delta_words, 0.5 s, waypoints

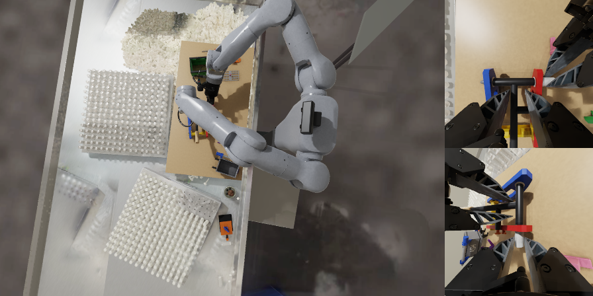R -72 1055 276, -20 68 -71, -6 71 70, 15. L -128 1045 244, 3 100 1, 99 -3 10, 28. Camera 1167, 0 100 7, 100 0 0

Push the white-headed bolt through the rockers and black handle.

R right 0 tipaway 0 close 15 L left 3 up 3 near 1 tipaway 0 open 1
